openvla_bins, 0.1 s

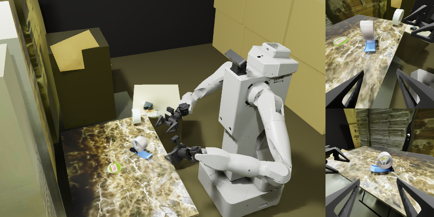R -2 123 1948, -66 55 -51, -74 -38 56, 89. L 45 256 1805, -64 9 76, 67 -42 61, 80. Base. Camera 1307, 0 -83 -56

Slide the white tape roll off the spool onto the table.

128 128 128 128 128 128 252 128 128 128 128 128 128 226 132 128 128
